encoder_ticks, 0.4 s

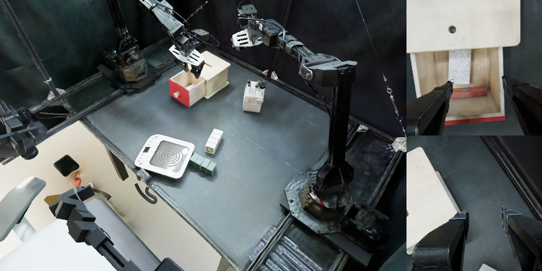R joints -29 27 -21 0 40 0, 300 91 192, 32 60 -73, 88 -47 1, 31. L joints 4 -8 28 21 68 -94, 87 170 137, 33 -3 -94, -1 -100 2, 48. Camera -522 -440 794, 47 42 -77, 68 -74 1
1716,2355,1809,2048,2507,2049,31,2089,1962,2367,2288,2822,973,48

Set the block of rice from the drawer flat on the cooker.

1716,2355,1809,2048,2507,2049,31,2095,1922,2404,2263,2830,994,41
